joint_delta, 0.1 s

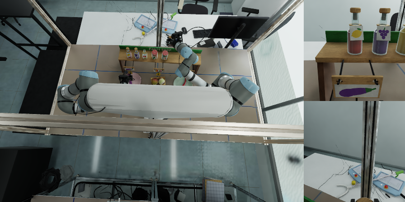R joints 51 -46 112 -69 83 40, 663 -97 545, 83 36 -43, 39 -92 0, 31. L joints -13 -86 -123 -123 -34 -73, 450 321 248, 92 -3 -39, -3 -100 1, 62. Camera -233 23 1540, 29 2 -96, 4 -100 -1

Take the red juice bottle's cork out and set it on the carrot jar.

R499501498499499500486 L379426517516379566501
